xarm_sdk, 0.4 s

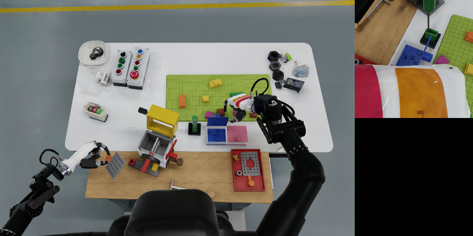R 511 -216 134, -33 55 -77, 90 42 -9, 49, tips -72 105 182, -80 179 201, -69 120 145, -87 120 134, -108 124 127. L 318 258 152, -13 -95 -27, 96 -6 -26, 23, tips -1 142 170, 5 190 183, 17 144 132, 32 153 122, 53 161 116. Camera 19 -29 1207, 41 2 -91, 2 -100 -2
right.set_servo_cartesian([510.6, -215.8, 133.6, -173.3, -39.4, 110.6])
right.set_gripper_position(441)
right.move_thumb(-71.7, 104.7, 181.6)
right.move_index(-80.1, 179.4, 200.6)
right.move_middle(-69.2, 119.9, 144.6)
right.move_ring(-87.2, 119.6, 134.3)
right.move_little(-108.0, 124.3, 126.6)
left.set_servo_cartesian([318.1, 258.2, 151.5, -135.6, 67.8, 128.8])
left.set_gripper_position(209)
left.move_thumb(-0.9, 141.8, 170.3)
left.move_index(5.0, 190.2, 182.9)
left.move_middle(16.6, 143.7, 131.8)
left.move_ring(32.3, 152.7, 122.4)
left.move_little(53.1, 161.3, 116.1)

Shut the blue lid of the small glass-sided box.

right.set_servo_cartesian([508.2, -217.9, 124.7, -170.8, -38.4, 109.1])
right.set_gripper_position(499)
right.move_thumb(-71.6, 105.0, 181.6)
right.move_index(-80.1, 178.9, 200.6)
left.set_servo_cartesian([320.0, 254.0, 163.0, -127.3, 70.6, 136.5])
left.set_gripper_position(65)
left.move_thumb(-0.8, 141.7, 170.3)
left.move_index(5.0, 190.0, 182.9)
left.move_ring(32.3, 152.7, 122.3)
